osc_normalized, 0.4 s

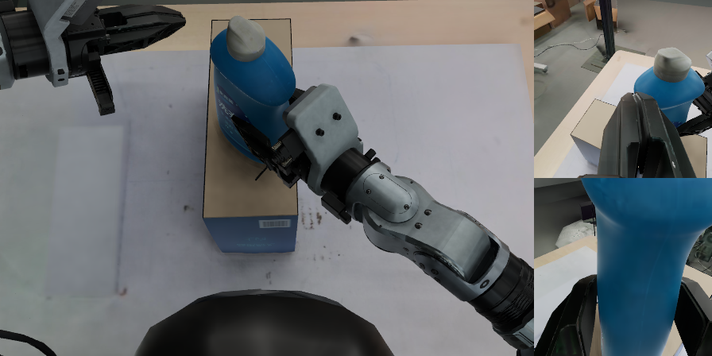R 350 23 247, 68 71 -18, 72 -69 -1, 46. L 372 96 356, 40 -87 -30, -91 -41 -4, 0. Camera 80 10 784, 34 1 -94, 2 -100 0

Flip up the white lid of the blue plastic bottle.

[0.002, -0.006, -0.030, 0.000, 0.000, 0.000, 0.98, 0.006, -0.019, 0.011, -0.035, 0.038, 0.007, 1.00]
